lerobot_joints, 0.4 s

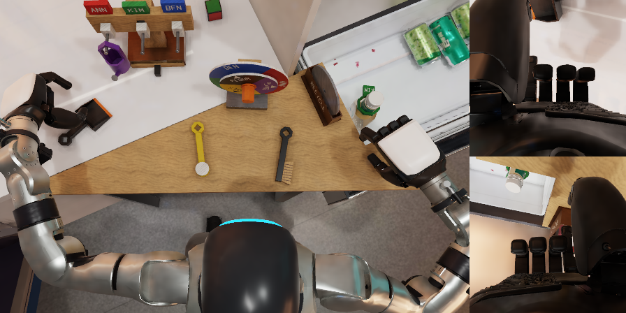R joints 19 -59 -45 10 -26 -68 14, 244 -257 78, 16 57 -81, 73 48 49, 36, tips -65 74 187, -70 128 192, -56 85 122, -74 95 116, -93 101 109. L joints -12 84 6 22 -9 7 -33, 360 376 77, 44 -45 -78, -85 -50 -18, 49, tips -25 -60 199, -26 -130 204, -29 -83 134, -49 -87 131, -70 -93 128. Camera 81 27 878, 18 0 -98, -1 -100 0
{"right_j1.pos": 19.2, "right_j2.pos": -59.4, "right_j3.pos": -45.2, "right_j4.pos": 9.8, "right_j5.pos": -26.2, "right_j6.pos": -68.3, "right_j7.pos": 14.2, "right_grip.pos": 36, "right_thumb_x.pos": -64.7, "right_thumb_y.pos": 74.4, "right_thumb_z.pos": 186.7, "right_index_x.pos": -69.8, "right_index_y.pos": 128.0, "right_index_z.pos": 192.0, "right_middle_x.pos": -55.9, "right_middle_y.pos": 85.2, "right_middle_z.pos": 121.9, "right_ring_x.pos": -74.2, "right_ring_y.pos": 94.6, "right_ring_z.pos": 116.5, "right_little_x.pos": -92.6, "right_little_y.pos": 101.3, "right_little_z.pos": 108.6, "left_j1.pos": -12.4, "left_j2.pos": 83.6, "left_j3.pos": 5.6, "left_j4.pos": 22.3, "left_j5.pos": -8.8, "left_j6.pos": 6.9, "left_j7.pos": -32.5, "left_grip.pos": 50, "left_thumb_x.pos": -25.1, "left_thumb_y.pos": -60.2, "left_thumb_z.pos": 198.7, "left_index_x.pos": -26.4, "left_index_y.pos": -129.9, "left_index_z.pos": 204.4, "left_middle_x.pos": -29.1, "left_middle_y.pos": -83.2, "left_middle_z.pos": 134.3, "left_ring_x.pos": -49.1, "left_ring_y.pos": -87.5, "left_ring_z.pos": 130.7, "left_little_x.pos": -70.0, "left_little_y.pos": -93.0, "left_little_z.pos": 128.3}

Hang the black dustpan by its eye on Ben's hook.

{"right_j1.pos": 19.2, "right_j2.pos": -59.4, "right_j3.pos": -45.2, "right_j4.pos": 9.8, "right_j5.pos": -26.2, "right_j6.pos": -68.3, "right_j7.pos": 14.2, "right_grip.pos": 36, "right_thumb_x.pos": -64.7, "right_thumb_y.pos": 74.7, "right_thumb_z.pos": 186.6, "right_index_x.pos": -69.8, "right_index_y.pos": 127.6, "right_index_z.pos": 191.9, "right_middle_x.pos": -55.8, "right_middle_y.pos": 85.2, "right_middle_z.pos": 121.9, "right_ring_x.pos": -74.2, "right_ring_y.pos": 94.6, "right_ring_z.pos": 116.5, "right_little_x.pos": -92.6, "right_little_y.pos": 101.3, "right_little_z.pos": 108.6, "left_j1.pos": -30.2, "left_j2.pos": 87.3, "left_j3.pos": -14.5, "left_j4.pos": 10.8, "left_j5.pos": 5.4, "left_j6.pos": 29.3, "left_j7.pos": -39.3, "left_grip.pos": 41, "left_thumb_x.pos": -25.0, "left_thumb_y.pos": -63.3, "left_thumb_z.pos": 198.0, "left_index_x.pos": -26.3, "left_index_y.pos": -127.1, "left_index_z.pos": 203.5, "left_middle_x.pos": -29.1, "left_middle_y.pos": -83.2, "left_middle_z.pos": 134.3, "left_ring_x.pos": -49.1, "left_ring_y.pos": -87.5, "left_ring_z.pos": 130.7, "left_little_x.pos": -70.0, "left_little_y.pos": -93.0, "left_little_z.pos": 128.3}
